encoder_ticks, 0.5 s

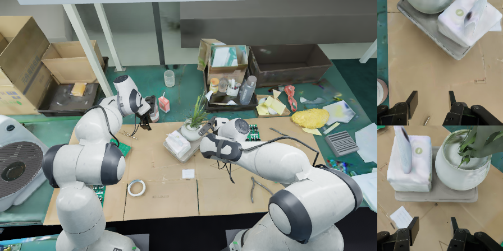R joints 40 -10 -21 -153 31 163 -56, 471 -128 199, 29 32 -90, 72 -69 0, 50. L joints -14 20 8 -107 -18 123 95, 611 175 197, -7 -22 -97, -100 4 6, 49. Camera -84 -9 1210, 56 -3 -83, -5 -100 0
2507,1938,1805,310,2399,3908,1411,50,1884,2276,2136,834,1843,3445,3128,49

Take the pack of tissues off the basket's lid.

2672,2114,1842,399,2991,4030,1027,50,1960,2435,2013,1003,1786,3278,3558,50
